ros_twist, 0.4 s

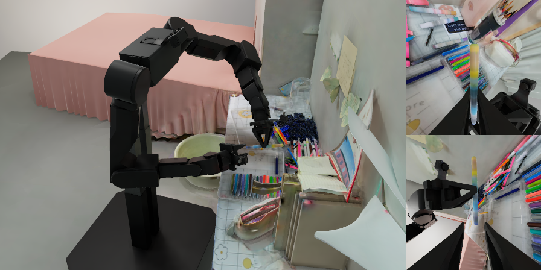R 451 48 129, 53 85 -8, 28 -27 -92, 35. L 523 86 144, 32 -62 -72, -25 -79 56, 11. Base. Camera 719 -1202 1067, -27 78 -56, 94 33 0

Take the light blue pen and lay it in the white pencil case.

right_twist: {linear: {x: 0.035, y: 0.020, z: -0.003}, angular: {x: 0.02, y: -0.16, z: -0.26}}
right_gripper: {position: 0.035}
left_twist: {linear: {x: 0.000, y: -0.001, z: 0.001}, angular: {x: 0.00, y: 0.00, z: 0.00}}
left_gripper: {position: 0.000}
cmd_vel: {linear: {x: 0.000, y: 0.000}, angular: {z: 0.000}}
